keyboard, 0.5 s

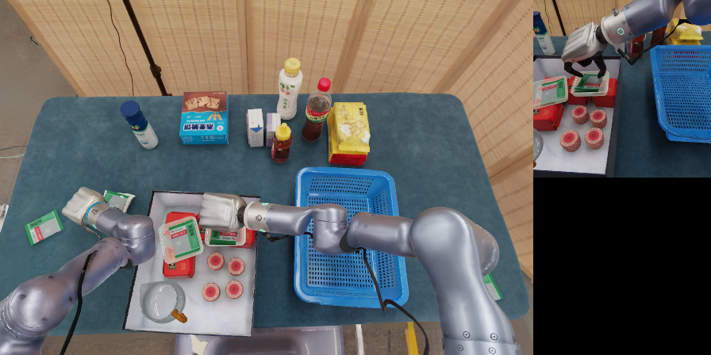R -89 739 221, 1 100 -9, -100 1 7, 43, tips -19 88 118, -36 126 135, -34 80 85, -48 80 71, -62 79 58. L -408 796 274, 13 97 23, -87 0 49, 64, tips -6 81 130, 8 135 143, 19 78 94, 34 77 79, 51 79 68. Camera 831, 2 91 42, 100 -2 0

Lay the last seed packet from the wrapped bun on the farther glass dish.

R> d4 r17 s1 e1 z32 thumb -3 -7 8 index 0 11 1 L> a1 x43 thumb -2 10 -13 index 0 -17 -3
